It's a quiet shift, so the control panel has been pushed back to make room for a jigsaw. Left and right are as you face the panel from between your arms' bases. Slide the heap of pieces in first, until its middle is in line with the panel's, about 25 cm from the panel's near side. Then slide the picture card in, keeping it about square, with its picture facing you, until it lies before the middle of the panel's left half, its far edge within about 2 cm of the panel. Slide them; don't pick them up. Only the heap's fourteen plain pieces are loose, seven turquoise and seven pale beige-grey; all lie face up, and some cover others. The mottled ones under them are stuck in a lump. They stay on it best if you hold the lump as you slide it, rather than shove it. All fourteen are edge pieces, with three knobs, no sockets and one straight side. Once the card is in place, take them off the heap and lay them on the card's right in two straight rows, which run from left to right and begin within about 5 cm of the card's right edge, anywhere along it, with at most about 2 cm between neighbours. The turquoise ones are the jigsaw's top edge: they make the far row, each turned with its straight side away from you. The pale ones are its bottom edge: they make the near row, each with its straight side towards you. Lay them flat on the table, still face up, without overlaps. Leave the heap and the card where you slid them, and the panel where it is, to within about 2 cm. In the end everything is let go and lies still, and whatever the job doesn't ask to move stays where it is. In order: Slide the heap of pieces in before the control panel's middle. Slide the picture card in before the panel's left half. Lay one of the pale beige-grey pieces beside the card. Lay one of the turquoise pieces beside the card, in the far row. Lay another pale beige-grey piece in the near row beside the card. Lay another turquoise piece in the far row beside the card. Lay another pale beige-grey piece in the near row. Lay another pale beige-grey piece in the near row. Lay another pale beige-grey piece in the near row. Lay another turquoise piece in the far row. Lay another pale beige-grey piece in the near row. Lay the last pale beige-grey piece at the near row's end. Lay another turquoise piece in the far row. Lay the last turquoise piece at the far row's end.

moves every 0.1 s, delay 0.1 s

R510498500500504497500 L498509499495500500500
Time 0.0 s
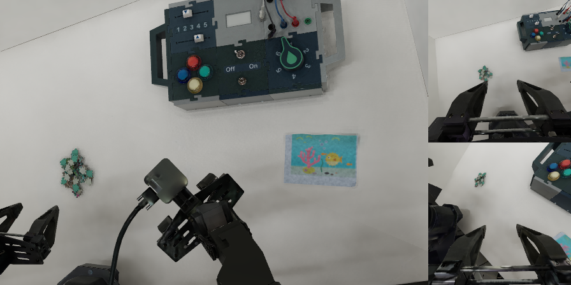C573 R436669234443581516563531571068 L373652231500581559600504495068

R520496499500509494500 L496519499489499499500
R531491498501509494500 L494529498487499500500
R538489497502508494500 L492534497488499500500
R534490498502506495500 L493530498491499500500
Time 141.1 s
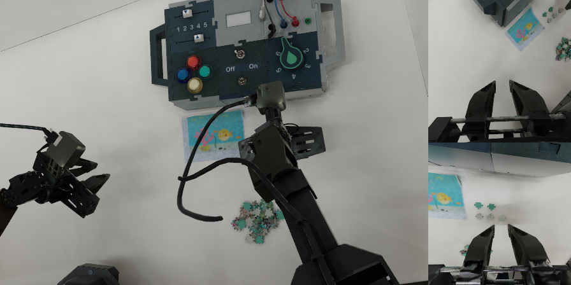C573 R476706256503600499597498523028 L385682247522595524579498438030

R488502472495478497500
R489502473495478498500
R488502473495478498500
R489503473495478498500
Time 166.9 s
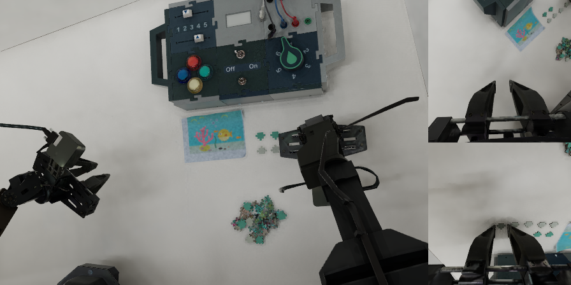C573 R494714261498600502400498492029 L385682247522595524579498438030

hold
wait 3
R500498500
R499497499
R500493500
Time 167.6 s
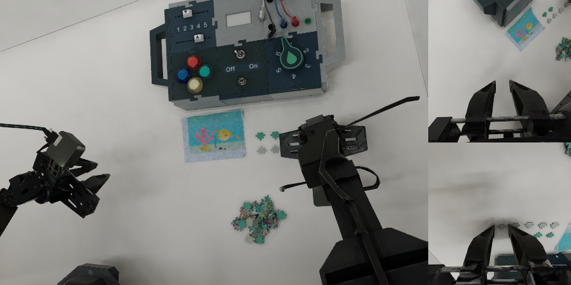C573 R494714261498600501400498492027 L385682247522595524579498438030

R500489501
R500490502
R499492502
R499494503
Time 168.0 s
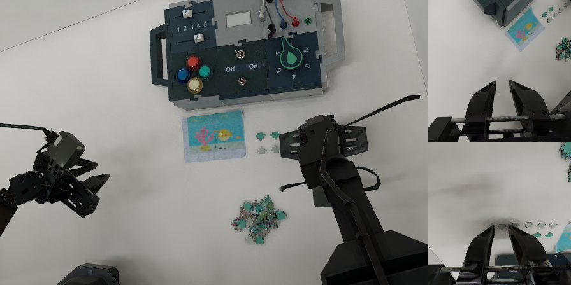C573 R494713260498600500400498492027 L385682247522595524579498438030

R499494503
R500494502
R499494503
R499496502
R500498501
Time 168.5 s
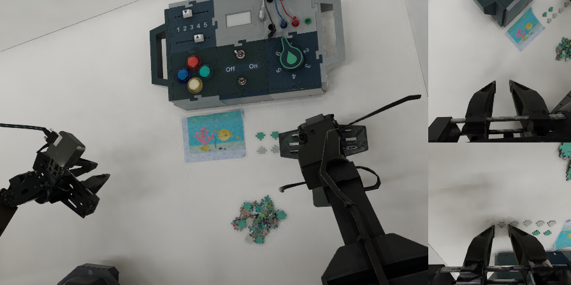C573 R494711261498600501400498492027 L385682247522595524579498438030

hold
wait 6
R500492500
R500484500
R500487499499524500500
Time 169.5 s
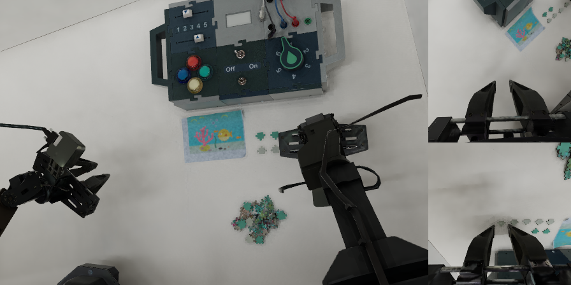C573 R494710261498600501400498492027 L385682247522595524579498438030

R500493500499547500500
R500499500499559500500
R499500501499561500500
R493500494499546500500
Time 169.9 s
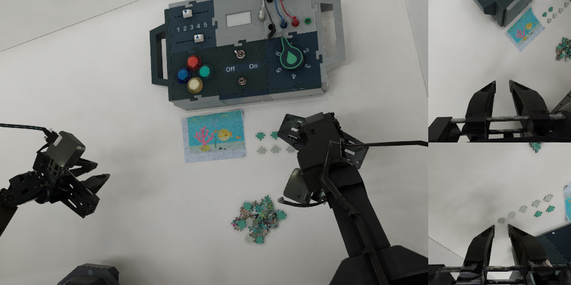C573 R494707261498600501418498557027 L385682247522595524579498438030

R485500486499530499500
R477500479500521499500
R472501473500519499500
R471502470499518500500
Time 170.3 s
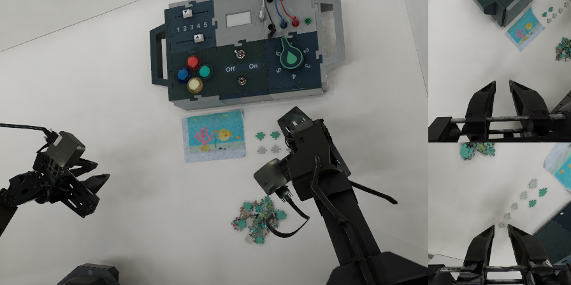C573 R488707256499600501444498583027 L385682247522595524579498438030

R472501470499519500500
R472501470499519500500
R472501471500519500500
R472502470499519499500
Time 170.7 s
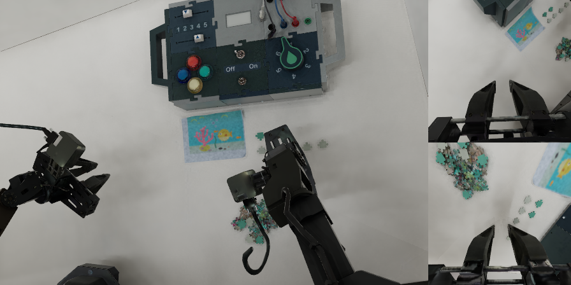C573 R478707247499600501468499595027 L385682247522595524579498438030

R472502470499519499500
R473502470499519499500
R473500470500518500500
R473501470500519500500
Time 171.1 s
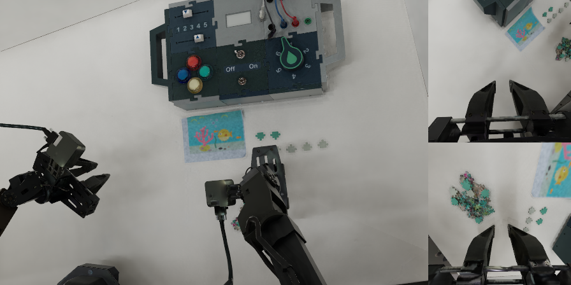C573 R469707237499600500495500600027 L385682247522595524579498438030

R473501470500519499500
R472501471500519499500
R475502473499517499500
R482502480499511500500
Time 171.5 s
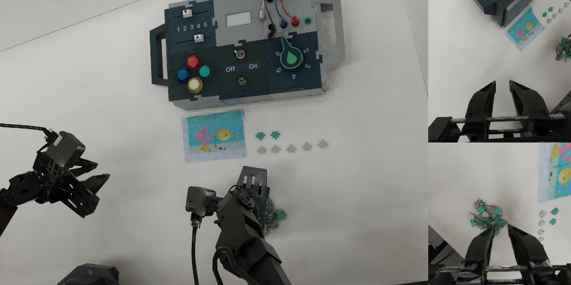C573 R461707229500600500518500598027 L385682247522595524579498438030

R485503484500509500500
R485504486500509500500
R485505486500508499500
R486505488500507499500
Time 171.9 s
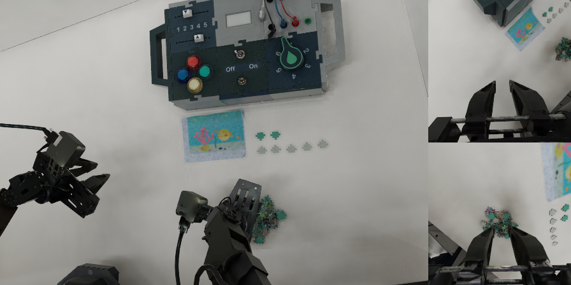C573 R456706224500600500532500595027 L385682247522595524579498438030

R489505491500505499500
R492507493500504500500
R493509494500504500500
R493510494499504500500
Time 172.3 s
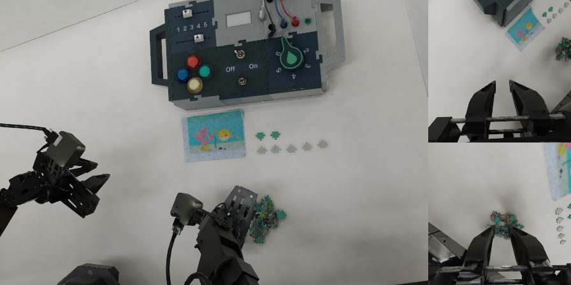C573 R454707221500600500539500592027 L385682247522595524579498438030

R493511494499504500500
R493509496500503500500
R496507496
R496505497
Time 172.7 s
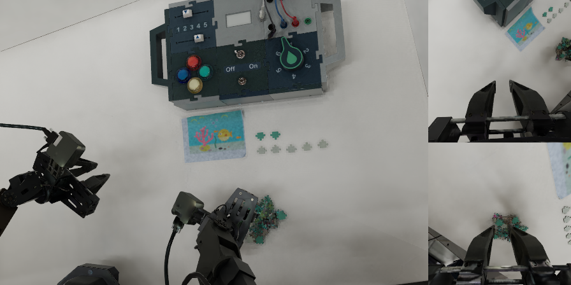C573 R453709220500600499544501590027 L385682247522595524579498438030

R496503498
R497504498
R496503498
R497503498
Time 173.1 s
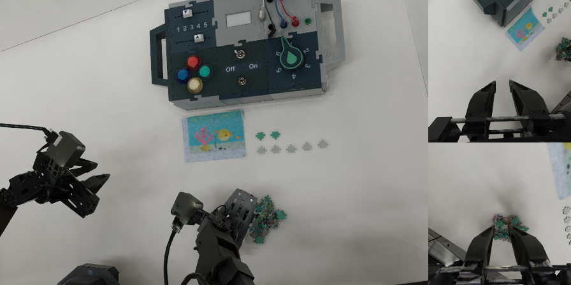C573 R452710220500600499544501590027 L385682247522595524579498438030

R499502499
hold
hold
hold
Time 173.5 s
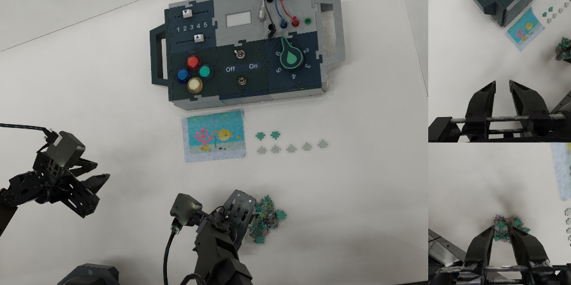C573 R452711219500600499543500590027 L385682247522595524579498438030

hold
R500501501
R501503502
R502503501
R501503501
R502503502
R502503502
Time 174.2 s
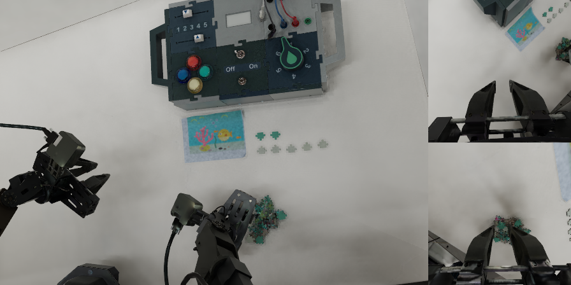C573 R452711220500600500543500590027 L385682247522595524579498438030

R502502502
R502501501
R502500502
hold
R502500502
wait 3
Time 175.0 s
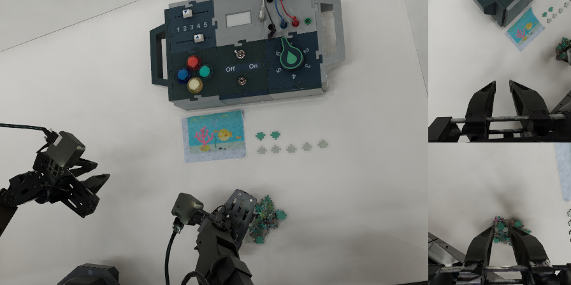C573 R452712220500600500543500590027 L385682247522595524579498438030

hold
hold
R500500499500500500488
R500500499500500500488
R500500500500500500493
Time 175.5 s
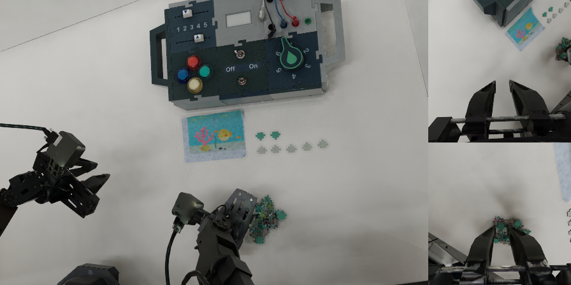C573 R452712220500600500543500590020 L385682247522595524579498438030

R501500500500500499495
R500500499500500500495
R500500499500500500495
R500499500500501500505
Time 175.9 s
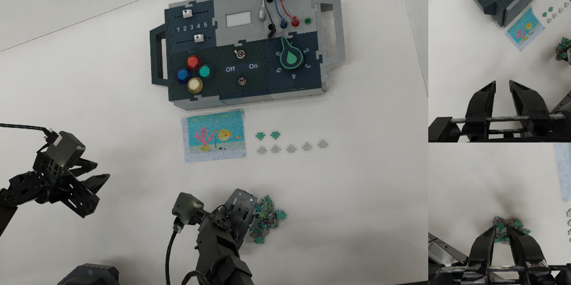C573 R452712220500600500543500590020 L385682247522595524579498438030

R500498499
R500496500
R499493500
R499494500
R499494501
R499496500
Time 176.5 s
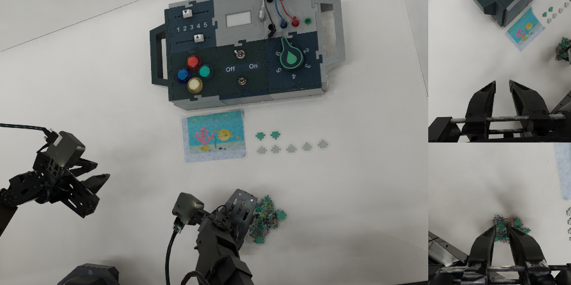C573 R453711220501600499543500590020 L385682247522595524579498438030

R498496501
R498496501
R499496501
R499497501
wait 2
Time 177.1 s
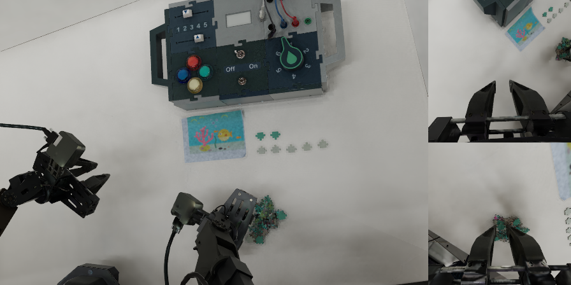C573 R452710220500600500544500590020 L385682247522595524579498438030

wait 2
R499494500
R500489500
R500491499499476500500
R500496500499453500500
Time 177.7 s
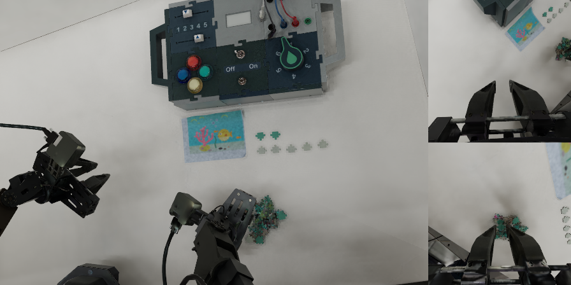C573 R452708220500600499535500594020 L385682247522595524579498438030

R499499500499440501500
R498499501500438501500
R498499501500438501500
R497500500500438501500
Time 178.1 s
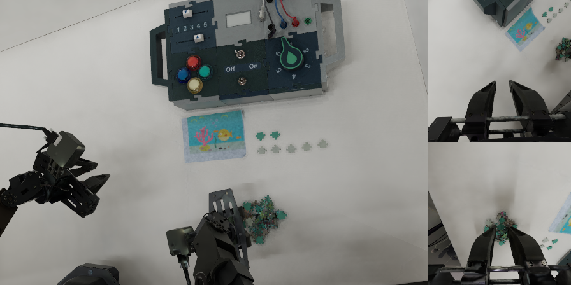C573 R453708220501600499458501591020 L385682247522595524579498438030

R502498509500453501500
R507497517500468501500
R513498529500479501500
R516500537500484501500
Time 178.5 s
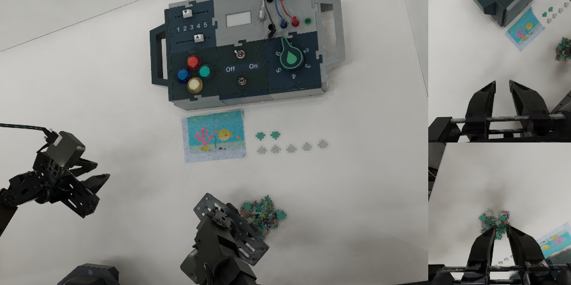C573 R455707224500600500419500558020 L385682247522595524579498438030

R515500534500488501500
R515502533500488500500
R517503534500487500500
R518505535500487500500
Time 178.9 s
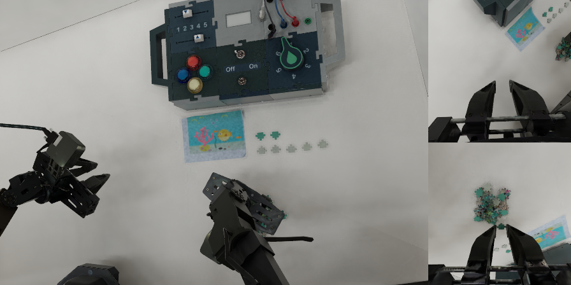C573 R461706236499600501410498544020 L385682247522595524579498438030

R519506536500487500500
R519506535499486499500
R519506535499487499500
R519506535499486499500
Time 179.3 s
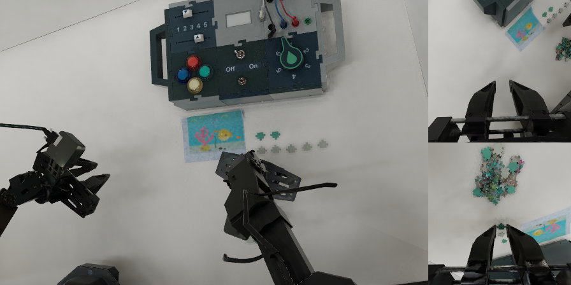C573 R467707249498600502404498527020 L385682247522595524579498438030

R520506536499486500500
R518506533499487500500
R517508530499487500500
R513510525499486500500
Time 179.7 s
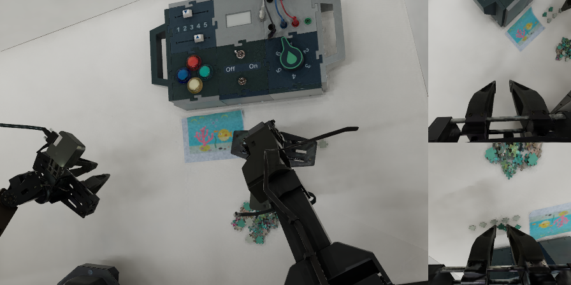C573 R474707261498600502401498510020 L385682247522595524579498438030

R511511520499487500500
R507509513499492499500
R504511507499494499500
R502513504499494500500
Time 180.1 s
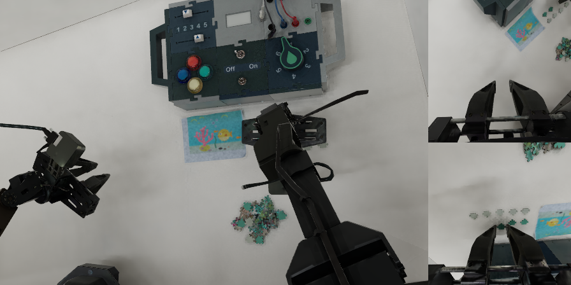C573 R477710266498600502400498498020 L385682247522595524579498438030

R502514503500495500500
R501511502500497500500
R502508501
R501505500
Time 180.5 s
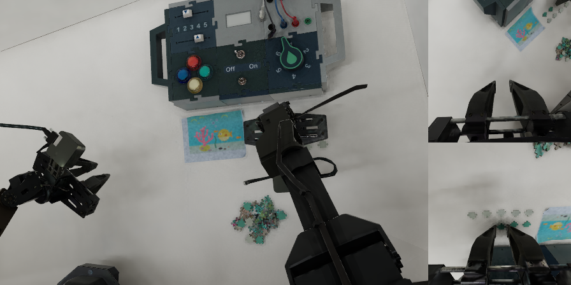C573 R477712267497600502400498494020 L385682247522595524579498438030

R501505500
R501505499
R501506499
R501504501
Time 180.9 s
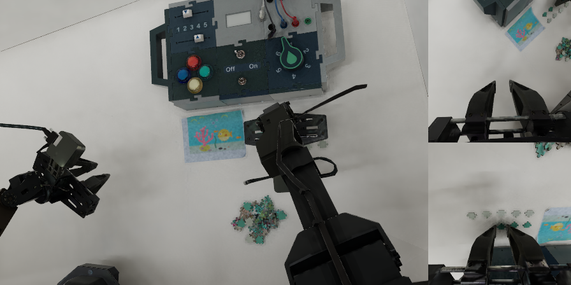C573 R477713267498600502400498493020 L385682247522595524579498438030

R500503501
R500502501499499500514
R500501501499500500507
hold
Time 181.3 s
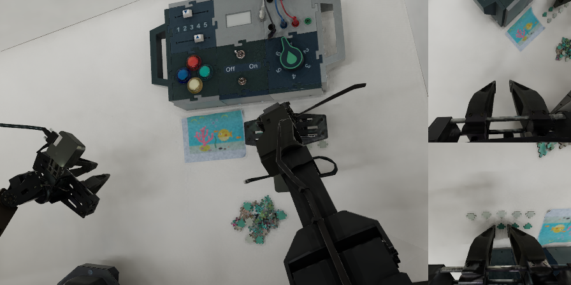C573 R477714267498600502400498493029 L385682247522595524578498438030

hold
hold
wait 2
R500498500
R500497499
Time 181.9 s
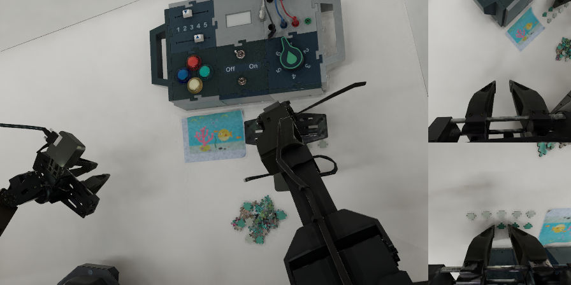C573 R477714267498600501400498493028 L385682247522595524578498438030

R500493499
R499490500
R499490501
R499491502
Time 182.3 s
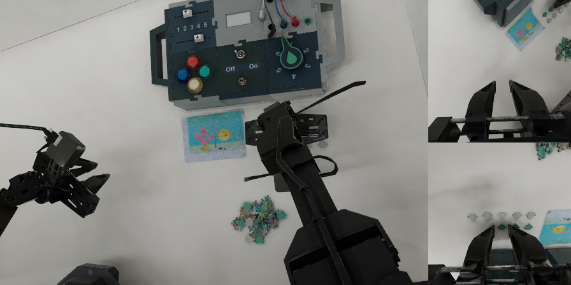C573 R478713266499600499400498493028 L385682247522595524578498438030

R499492503
R498493503
R498493503
R499495502
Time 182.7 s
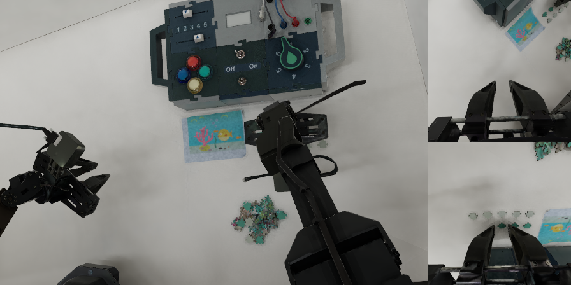C573 R477712267498600500400498493028 L385682247522595524578498438030

R500496502
hold
hold
hold
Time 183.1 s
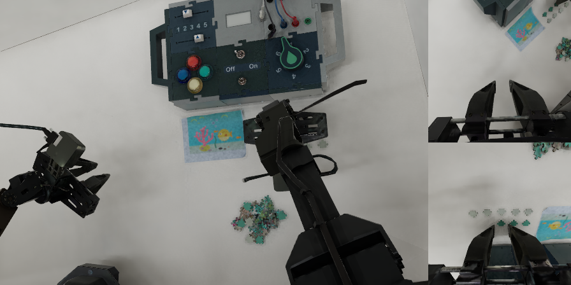C573 R477711267498600501400498493028 L385682247522595524578498438030

hold
R501501499
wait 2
R500493499
R500484499
R500486500500523500507
R500493500500547500507
R498498490499543500500
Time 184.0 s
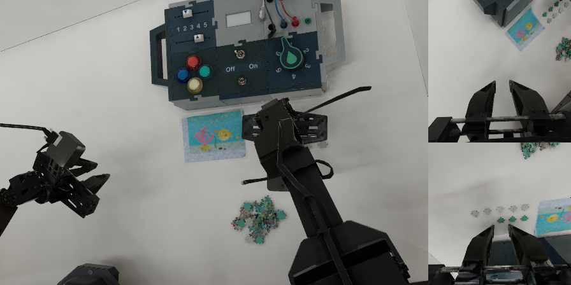C573 R477707267498600501402498521033 L385682247522595524578498438030

R498500480499529501500
R495500471500522501489
R492500465500520501489
R491500463500519502493
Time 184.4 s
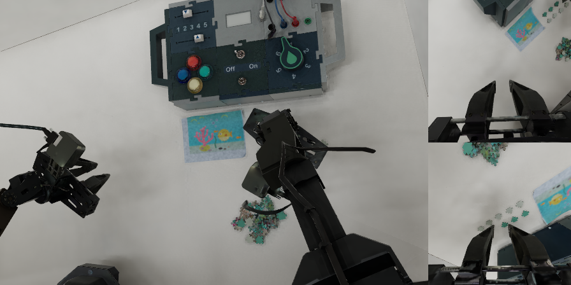C573 R477707259497600502416497555024 L385682247522595524578498438030

R492501463499519502500
R494501463499520502500
R494502462498520501500
R494502461498520501500
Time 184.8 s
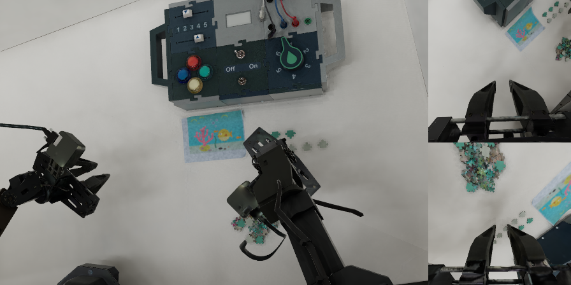C573 R475706248495600502434495575023 L385682247522595524578498438030

R494502462499520501500
R494503461499519502500
R495503464498518502500
R497503474498512501500
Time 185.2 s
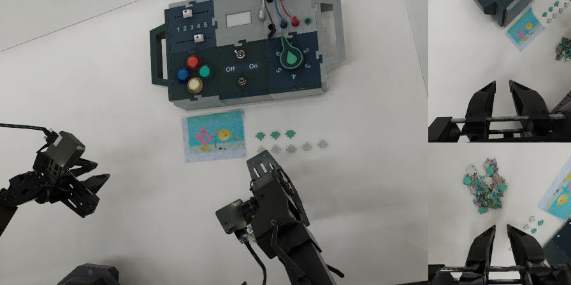C573 R473706236493600502456495589023 L385682247522595524578498438030

R498504478499510500500
R498506479499510500500
R497506480499509500500
R498506483499507500500
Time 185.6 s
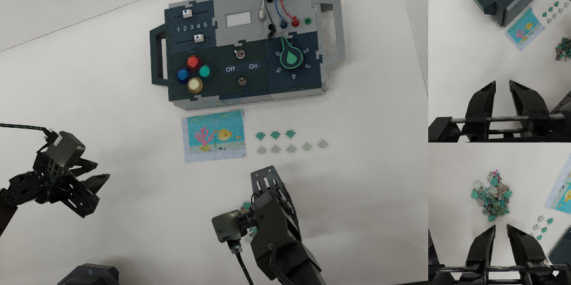C573 R472707230492600503469495595023 L385682247522595524578498438030

R498505486499505500500
R499507490499504500500
R499510491498504500500
R500512492498505500500
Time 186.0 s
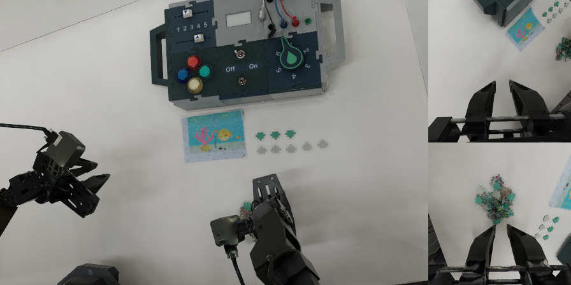C573 R472707227491600503474495596023 L385682247522595524578498438030

R501513492498505499500
R502513491498503499500
R502510492
R502508493
